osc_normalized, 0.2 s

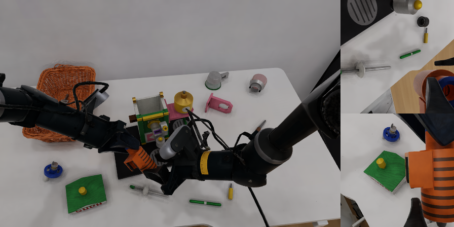R 257 4 168, 33 78 -53, 82 -51 -24, 47. L 300 58 195, -6 -72 -69, -20 -67 72, 26. Camera 8 -5 695, 60 -7 -80, -11 -99 0

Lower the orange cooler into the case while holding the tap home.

[-0.012, -0.030, 0.021, 0.000, 0.000, 0.000, 0.07, 0.000, 0.000, 0.000, 0.000, 0.000, 0.000, 1.00]
